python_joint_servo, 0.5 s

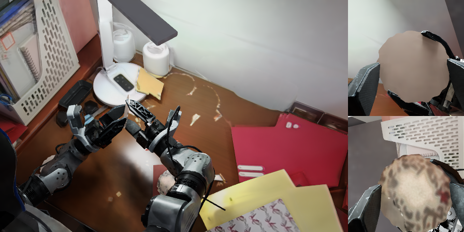R joints -62 -9 0 70 82 72 37, 350 57 167, 26 95 17, -14 21 -97, 67. L joints -14 12 -10 14 -52 -18 -43, 342 64 162, 71 -51 49, -70 -55 45, 67. Camera 19 -239 759, 51 27 -82, 47 -88 0
right.servo_j([-1.074, -0.159, -0.009, 1.213, 1.432, 1.248, 0.645])
right.gripper.move(0.067)
left.servo_j([-0.244, 0.215, -0.182, 0.238, -0.916, -0.308, -0.749])
left.gripper.move(0.067)

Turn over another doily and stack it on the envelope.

right.servo_j([-1.056, -0.158, -0.028, 1.187, 1.448, 1.248, 0.610])
right.gripper.move(0.054)
left.servo_j([-0.246, 0.220, -0.182, 0.238, -0.914, -0.304, -0.743])
left.gripper.move(0.082)
